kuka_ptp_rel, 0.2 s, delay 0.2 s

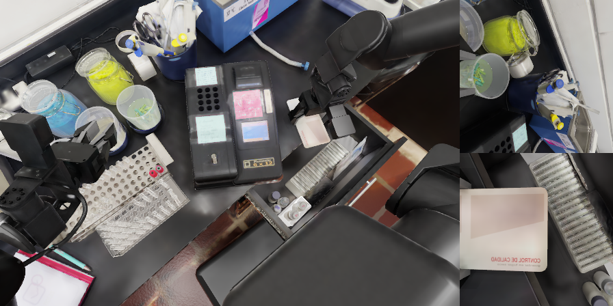R joints 28 -118 1 -119 19 -24 41, 300 -358 1, 0 0 -100, 35 94 0, 81. L joints -37 48 -15 -128 82 69 15, 483 120 204, 64 -58 -50, -67 -74 0, 31. Camera 160 26 674, 26 -19 -95, -58 -81 0

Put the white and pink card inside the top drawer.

R: PTP_REL {A1 -3.20, A2 0.32, A3 2.41, A4 -1.80, A5 -0.27, A6 0.15, A7 0.80}
R: GRIP(76.3)
L: GRIP(31.7)
